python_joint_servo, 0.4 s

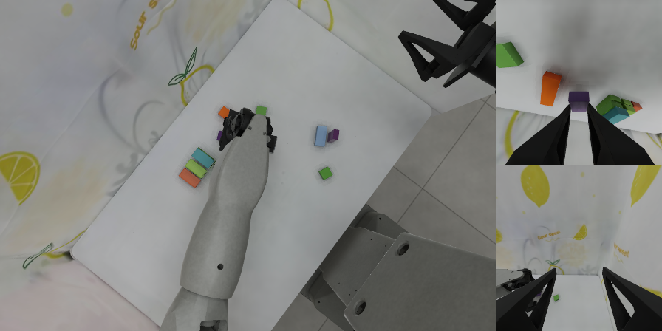R joints 37 -3 -29 154 -20 -35 12, 354 -328 437, 99 1 -11, 1 -100 0, 74. L joints 48 19 -83 -86 -56 4 81, 524 -57 55, 25 12 -96, -40 92 1, 27. Camera 406 17 839, 4 -6 -100, -79 -61 0
right.servo_j([0.647, -0.049, -0.501, 2.692, -0.351, -0.619, 0.218])
right.gripper.move(0.074)
left.servo_j([0.832, 0.332, -1.441, -1.495, -0.981, 0.062, 1.417])
left.gripper.move(0.027)

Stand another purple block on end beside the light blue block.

right.gripper.move(0.075)
left.servo_j([0.821, 0.279, -1.257, -1.484, -0.504, -0.036, 1.565])
left.gripper.move(0.000)
